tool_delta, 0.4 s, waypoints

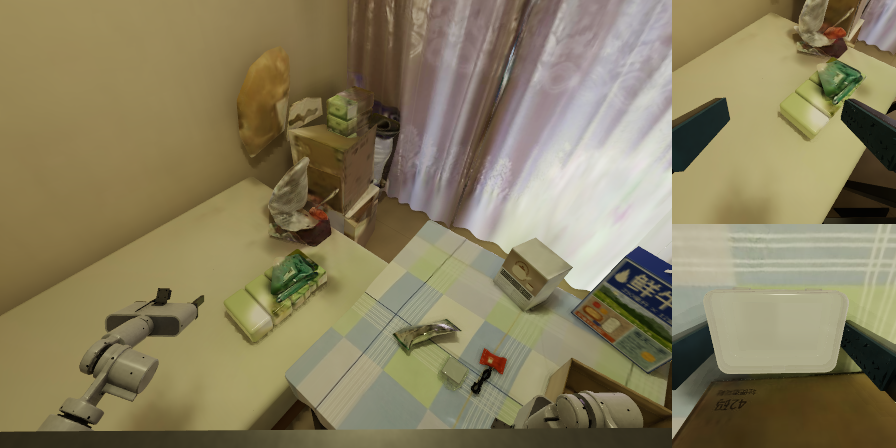R 396 927 157, 0 100 0, 66 0 75, 94. L -424 761 471, -2 65 76, 100 4 -1, 94. Base. Camera 949, 0 71 71, 100 0 0

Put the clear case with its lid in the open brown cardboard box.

R500500500500500502495 L500500500500500500500 B500500500
